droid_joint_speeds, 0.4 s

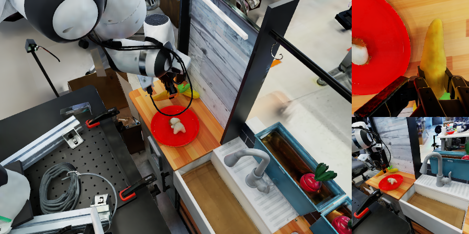R joints 9 53 9 -106 -33 162 52, 576 207 164, 10 -2 -100, 11 99 -1, 28. Camera 295 -386 972, 26 50 -83, 89 -46 0

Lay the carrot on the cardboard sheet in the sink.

[-0.65, -0.26, 0.12, -0.44, -0.25, 0.16, -0.91, 1.00]
